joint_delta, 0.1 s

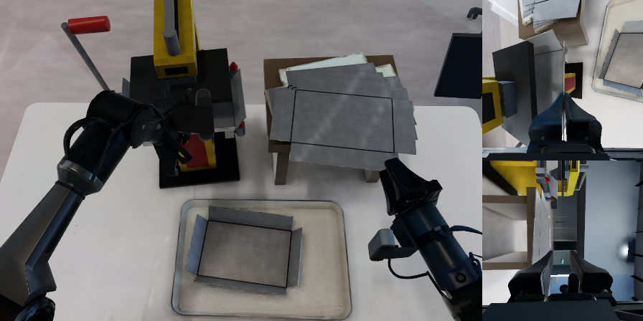R joints 6 61 -20 -26 -39 -69, 315 -213 277, 93 38 -1, 1 -1 100, 28. L joints -24 95 -93 1 61 63, 395 137 263, 47 -19 -86, -88 -11 -46, 2. Camera -3 2 878, 49 4 -87, 3 -100 -3

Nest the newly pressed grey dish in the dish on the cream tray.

R500500500500500500501 L435394605543488425498
